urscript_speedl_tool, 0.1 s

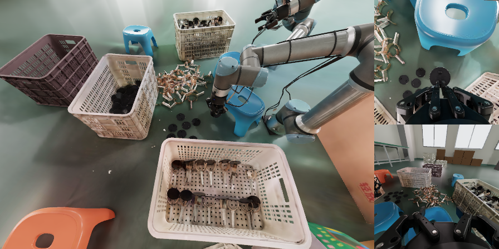R 455 415 1018, -85 52 5, 2 -6 100, 87. L 155 624 460, 1 100 0, 72 -1 -69, 9. Camera 837, 0 85 52, 100 0 0

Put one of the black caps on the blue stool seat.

speedl(in_tool([0.000, 0.000, 0.000, 0.00, 0.00, 0.00]), a=5) # right
rq_move(1) # right
speedl(in_tool([0.297, 0.025, -0.019, 0.00, 0.00, 0.00]), a=5) # left
rq_move(254) # left
